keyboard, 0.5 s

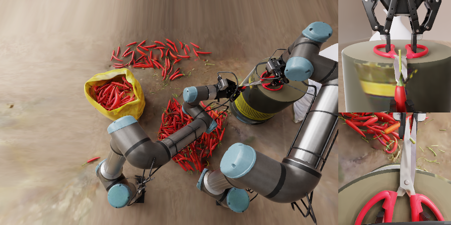R 467 752 421, 0 100 0, -25 0 97, 45. L 344 804 401, 94 26 20, 21 0 -98, 13. Camera 1131, -5 94 32, 100 6 0

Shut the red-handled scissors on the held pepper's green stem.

R> x41 L> a3 f7 x12
